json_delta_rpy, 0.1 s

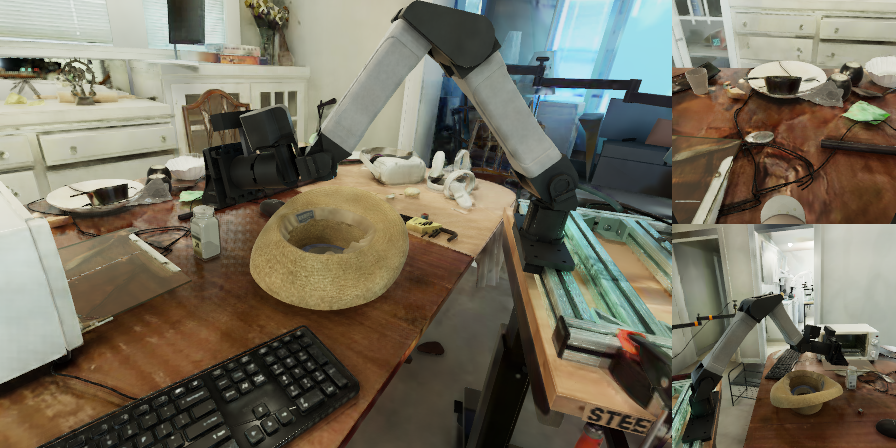R 577 122 136, 94 -24 -26, -25 -97 0, 40. Camera 169 671 389, 27 -87 -41, -95 -32 5

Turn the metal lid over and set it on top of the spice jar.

{"arm": {"position": {"x": 5.6, "y": -1.0, "z": -2.5}, "rotation": {"roll": -0.5, "pitch": -2.8, "yaw": -0.1}, "grip": 0.00}}
